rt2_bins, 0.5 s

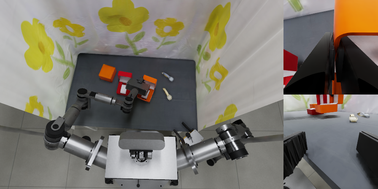R 135 -263 22, 75 64 -14, 65 -76 0, 72. L 456 4 127, 71 -27 -65, -35 -94 0, 2. Camera -27 -3 1301, 30 1 -95, 3 -100 0

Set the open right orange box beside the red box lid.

0 128 128 128 128 128 128 0 150 158 116 129 127 166 255
